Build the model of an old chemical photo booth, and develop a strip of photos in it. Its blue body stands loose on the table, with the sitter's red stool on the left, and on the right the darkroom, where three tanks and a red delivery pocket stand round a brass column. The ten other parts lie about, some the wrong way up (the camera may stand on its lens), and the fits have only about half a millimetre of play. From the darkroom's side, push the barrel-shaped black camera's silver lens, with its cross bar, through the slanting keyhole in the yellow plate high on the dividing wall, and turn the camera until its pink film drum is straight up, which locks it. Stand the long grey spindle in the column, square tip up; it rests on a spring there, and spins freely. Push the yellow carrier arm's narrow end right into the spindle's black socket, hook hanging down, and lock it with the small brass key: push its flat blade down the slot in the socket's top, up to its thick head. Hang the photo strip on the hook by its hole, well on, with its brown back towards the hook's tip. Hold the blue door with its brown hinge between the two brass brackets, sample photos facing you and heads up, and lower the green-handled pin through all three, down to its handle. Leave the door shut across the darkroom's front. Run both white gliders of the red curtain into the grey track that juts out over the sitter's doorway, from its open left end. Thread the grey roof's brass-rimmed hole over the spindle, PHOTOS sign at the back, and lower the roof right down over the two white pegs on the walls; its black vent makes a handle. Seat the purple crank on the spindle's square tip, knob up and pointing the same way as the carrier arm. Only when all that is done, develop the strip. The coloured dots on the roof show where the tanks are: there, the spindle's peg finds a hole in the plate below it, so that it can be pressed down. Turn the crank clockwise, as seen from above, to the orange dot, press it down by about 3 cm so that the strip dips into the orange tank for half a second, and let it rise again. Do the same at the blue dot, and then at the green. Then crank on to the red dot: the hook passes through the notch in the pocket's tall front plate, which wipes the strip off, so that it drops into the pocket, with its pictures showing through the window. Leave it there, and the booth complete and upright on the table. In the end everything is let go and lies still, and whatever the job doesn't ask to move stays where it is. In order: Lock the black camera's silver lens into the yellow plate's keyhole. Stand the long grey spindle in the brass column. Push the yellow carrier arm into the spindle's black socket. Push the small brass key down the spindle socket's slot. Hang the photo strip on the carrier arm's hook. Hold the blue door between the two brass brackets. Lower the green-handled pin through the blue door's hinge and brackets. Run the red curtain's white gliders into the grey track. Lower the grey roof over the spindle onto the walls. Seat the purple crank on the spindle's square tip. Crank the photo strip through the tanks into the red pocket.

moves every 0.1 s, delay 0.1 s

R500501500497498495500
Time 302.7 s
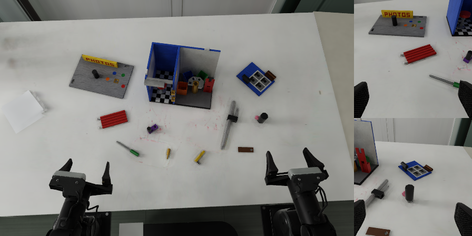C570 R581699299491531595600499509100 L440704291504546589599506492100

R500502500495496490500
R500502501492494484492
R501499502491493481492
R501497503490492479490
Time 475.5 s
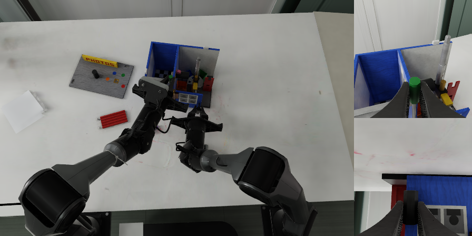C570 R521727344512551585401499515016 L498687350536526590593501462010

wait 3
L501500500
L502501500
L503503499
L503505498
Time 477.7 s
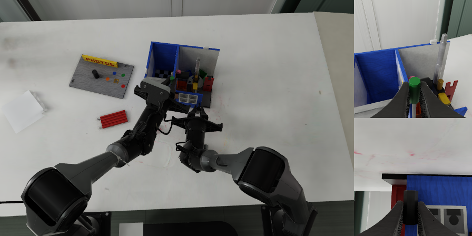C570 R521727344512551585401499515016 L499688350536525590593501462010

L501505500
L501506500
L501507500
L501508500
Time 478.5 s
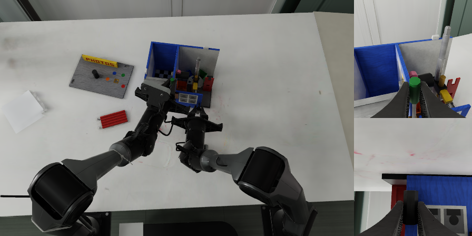C570 R521727344512551585401499515016 L499691350535525590593501463010

L500504499
L500502499
L500502499
L500502499
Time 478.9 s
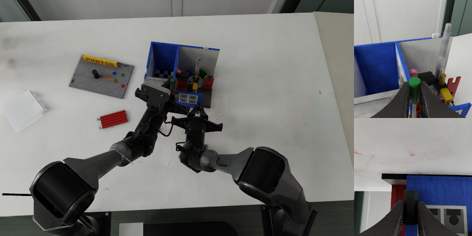C570 R521727344512551585401499515016 L499692350535525590593501463010

L500502500
L500502500
hold
L500502499
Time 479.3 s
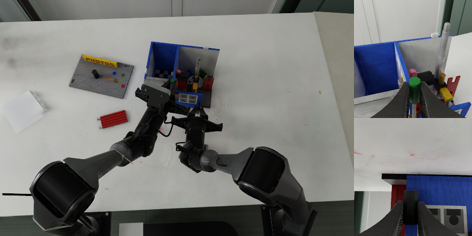C570 R521727344512551585401499515016 L499692350536524590593501463010

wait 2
L500504500
L500506501
L500509501
L500511500
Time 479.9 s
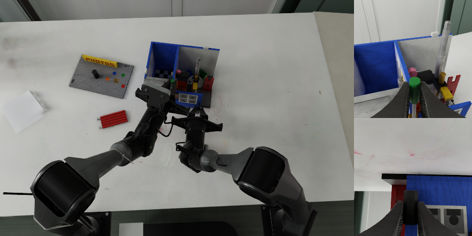C570 R521727344512551585401499515016 L499693350536525590593501462010

L500510500
L500510500
L500510500
L500511500
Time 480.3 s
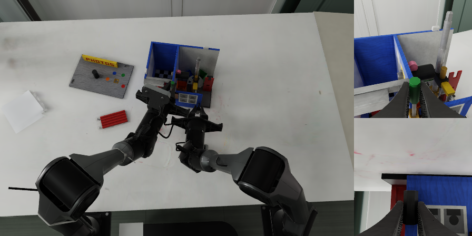C570 R521727344512551585401499514016 L499696350536525590593501462010

L500513501
L500515501
L500516500
L500516500
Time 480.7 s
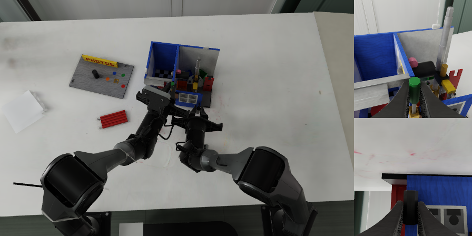C570 R521727344512551585401499515016 L499697350536523590593501462010

L500517500
L500520500498500502491
L500522500497500502491
L500523499496500502491
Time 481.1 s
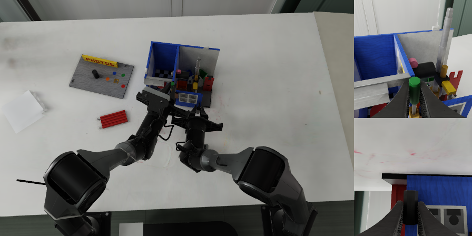C570 R521727344512550585401500515016 L499698350537520591593501463010

L499522499495500503491
L499522499495500503491
L499521499494500503491
L500520498494500503491
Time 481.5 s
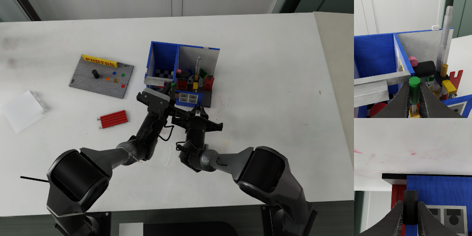C570 R522727344513550585401500515016 L499699350537519591593501463010

L500520498494500503491
L500519498495500503491
L499510498497500502491
L499505498
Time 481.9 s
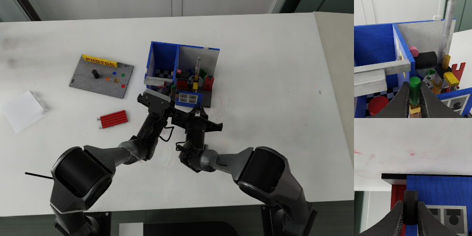C570 R521727344512550585401499515016 L499703351536522591593501463010

L499504498
L499503499
L499503499
L499503499
L499503499
L499503499
L499502499
L499502499
L499502499
L500502499
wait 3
L500502499
L499503499
L499504499
L499505499
L499505499
L499504499
L499504499
L499504499
L499504499
L499504499
L499503499
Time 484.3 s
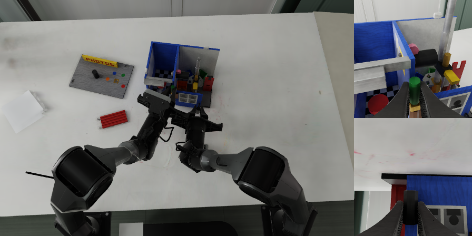C570 R521727344512550585401499514016 L499704351536523590593501463010

hold
hold
hold
hold
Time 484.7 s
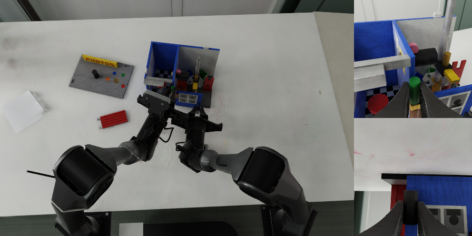C570 R521727344512550585401499514016 L499704350536522590593501462010

L500500500500500500514
L500500500500500500510
L500500500500499500507
L505479508506499496500
